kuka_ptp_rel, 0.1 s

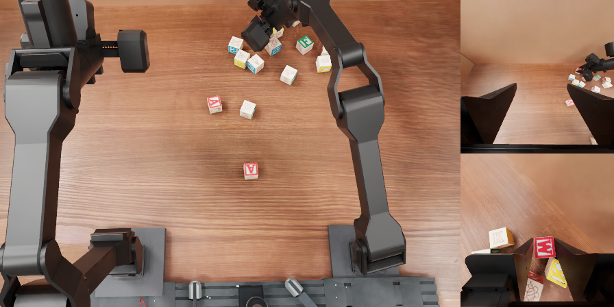R joints 14 150 131 -40 -22 -33, 581 -43 38, 36 46 -81, 79 -62 0, 31. L joints 1 69 74 -45 1 1, 350 251 314, 76 -1 -65, -2 -100 0, 86. Camera -49 32 894, 31 0 -95, -2 -100 -1

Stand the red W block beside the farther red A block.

R: PTP_REL {A1 0.05, A2 -0.61, A3 0.83, A4 -1.45, A5 0.03, A6 0.05}
R: GRIP(27.1)
